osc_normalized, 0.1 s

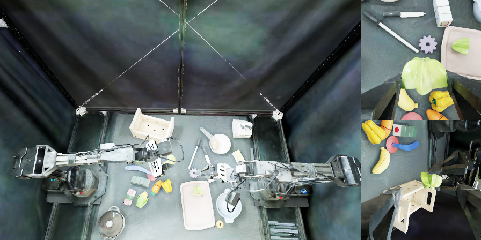R 2 -93 299, 0 81 -58, 0 58 81, 58. L 74 39 228, 13 -66 -74, -95 -30 9, 41. Camera -171 6 1130, 44 -1 -90, 2 -100 2

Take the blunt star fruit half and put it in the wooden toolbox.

[0.000, -0.002, 0.003, 0.000, 0.000, 0.000, -1.00, 0.047, 0.023, 0.001, 0.026, 0.013, 0.039, 0.10]
